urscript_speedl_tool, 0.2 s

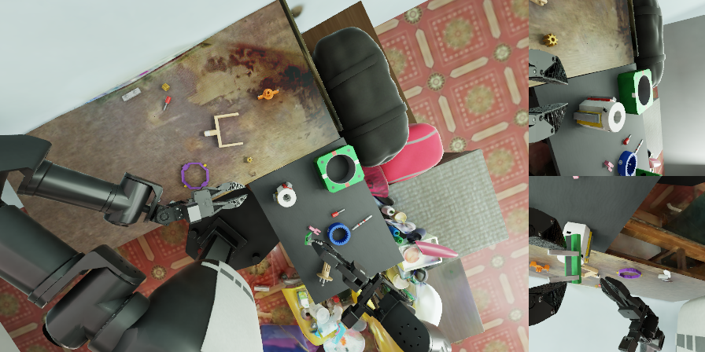R 161 656 -281, -75 39 54, -35 -92 18, 39. L -70 721 -130, 86 48 16, 19 -1 -98, 23. Camera 819, 0 99 -11, 100 0 0

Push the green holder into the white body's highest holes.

speedl(in_tool([0.005, 0.040, 0.011, -0.50, 0.12, 0.19]), a=5) # right
rq_move(255) # right
speedl(in_tool([0.000, 0.000, 0.000, 0.00, 0.00, 0.00]), a=5) # left
rq_move(192) # left
